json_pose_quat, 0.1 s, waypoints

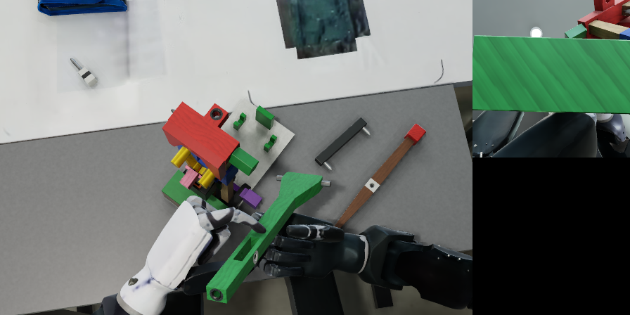R 310 -36 248, -10 38 92, 33 88 -33, 35, tips 20 90 173, 22 144 191, 2 93 123, -16 98 125, -34 101 121. L 294 -18 276, -1 -100 -6, 77 -4 64, 14, tips 11 94 168, 13 131 178, 20 94 118, 37 92 111, 53 94 119. Camera 182 26 1018, 27 -3 -96, -11 -99 0
{"right": {"position": [0.310, -0.036, 0.248], "rotation": [0.967, -0.184, -0.079, -0.156], "gripper": 0.035, "thumb": [0.020, 0.090, 0.173], "index": [0.022, 0.144, 0.191], "middle": [0.002, 0.093, 0.123], "ring": [-0.016, 0.098, 0.125], "little": [-0.034, 0.101, 0.121]}, "left": {"position": [0.294, -0.018, 0.276], "rotation": [0.621, 0.658, 0.308, -0.295], "gripper": 0.014, "thumb": [0.011, 0.094, 0.168], "index": [0.013, 0.131, 0.178], "middle": [0.020, 0.094, 0.118], "ring": [0.037, 0.092, 0.111], "little": [0.053, 0.094, 0.119]}}

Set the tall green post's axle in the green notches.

{"right": {"position": [0.311, -0.036, 0.248], "rotation": [0.967, -0.187, -0.080, -0.155], "gripper": 0.039, "thumb": [0.020, 0.091, 0.173]}, "left": {"position": [0.291, -0.019, 0.276], "rotation": [0.621, 0.658, 0.303, -0.299], "gripper": 0.000}}
